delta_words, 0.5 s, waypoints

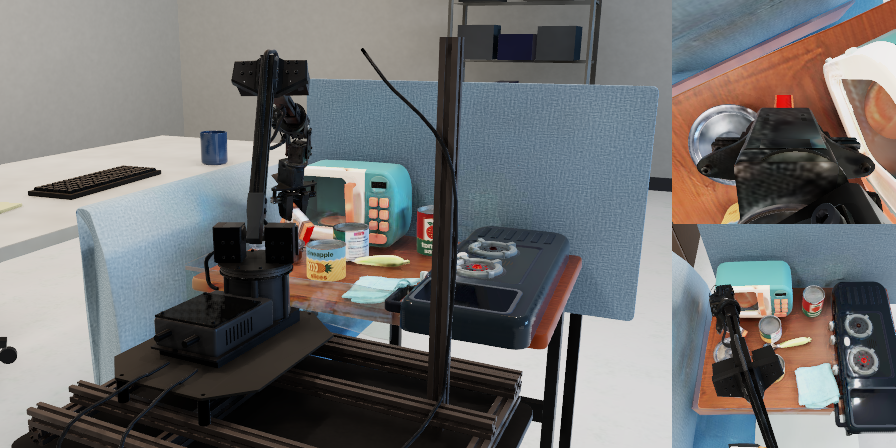R -83 311 1309, -10 99 11, 75 0 66, 18. Camera 384, 0 25 97, 100 0 0

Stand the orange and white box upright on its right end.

R right 11 up 14 near 4 tipaway 18 cw 1 tipleft 16 close 13
